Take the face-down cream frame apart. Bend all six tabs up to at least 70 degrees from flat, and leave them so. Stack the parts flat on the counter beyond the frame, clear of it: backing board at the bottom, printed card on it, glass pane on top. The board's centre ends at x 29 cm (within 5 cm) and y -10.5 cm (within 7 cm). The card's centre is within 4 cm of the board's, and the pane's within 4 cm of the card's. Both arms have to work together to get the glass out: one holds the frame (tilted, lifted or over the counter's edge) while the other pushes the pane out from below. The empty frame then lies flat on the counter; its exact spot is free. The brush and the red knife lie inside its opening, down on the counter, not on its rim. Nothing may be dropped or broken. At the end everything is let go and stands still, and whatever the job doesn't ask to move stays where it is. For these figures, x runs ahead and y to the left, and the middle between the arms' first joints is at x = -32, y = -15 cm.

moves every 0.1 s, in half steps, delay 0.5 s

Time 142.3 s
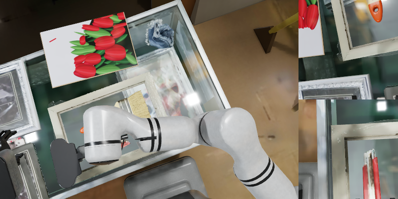C579 R465673248484599495469499595047e531605259 L407659250493591541514542410062e406604169

R533484515500514500500
R531482514500512500500
R523484512500508500500
R520488510500508500500
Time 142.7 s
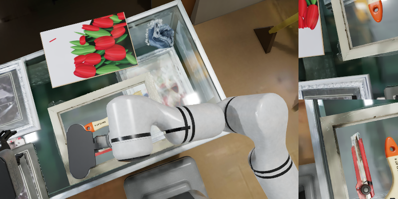C579 R477663254482598498484499599047e541600264 L407659250493591541514542410062e406604169

R517490507500506500500
R515490506500504500500
R513492505500504500500
R513492505500506500500
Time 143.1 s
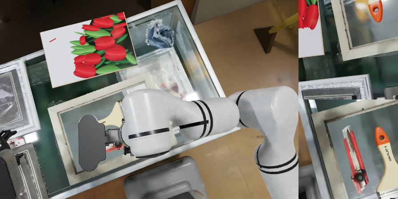C579 R482661256482598500492499600047e544599267 L407659250493591541514542410062e406604169

R513492505
R509492505
R504496502
hold
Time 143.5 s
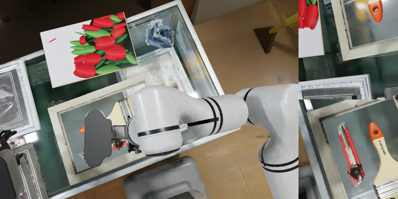C579 R485659258482598501496499600047e547598268 L407659250493591541514542410062e406604169

hold
hold
hold
hold
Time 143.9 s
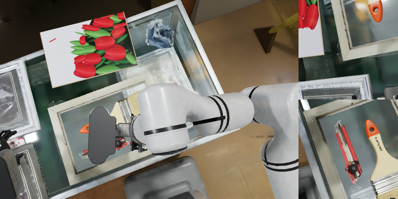C579 R487658258482598501498498600047e549598268 L407659250493591541514542410062e406604169

hold
hold
hold
hold
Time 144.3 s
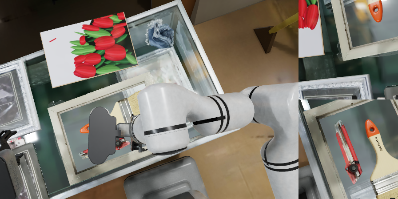C579 R487658258482598501498498600047e549598268 L407659250493591541514542410062e406604169

hold
hold
hold
hold
